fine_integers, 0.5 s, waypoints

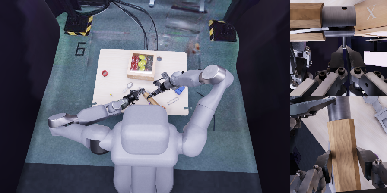R 366 -23 95, -24 62 -75, 57 -53 -62, 40. L 419 25 122, 65 -66 -38, 73 68 6, 7. Camera -40 0 1374, 30 1 -95, 4 -100 0
36600,-2287,9470,-22652,-8475,51,3982,41941,2482,12216,8279,18169,-4750,673

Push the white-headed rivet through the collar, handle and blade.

36698,-2389,9363,-22649,-8483,63,71,41525,2865,11416,8341,18152,-4616,0
